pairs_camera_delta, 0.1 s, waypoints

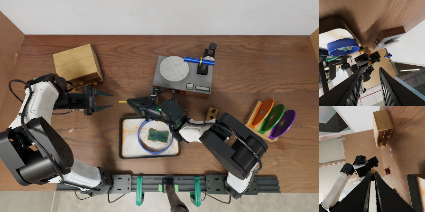R -115 -15 680, -92 -33 20, 0 50 86, 10. L -191 -20 665, 85 -2 53, -3 -100 1, 36. Camera 786, 0 -34 -94

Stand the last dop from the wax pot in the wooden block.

R: position x=+45 y=+8 z=-19 rotation rx=+2.2 ry=+4.4 rz=-1.7 grip=-10 | L: position x=-27 y=-8 z=-9 rotation rx=+1.0 ry=+0.3 rz=+2.1 grip=+18
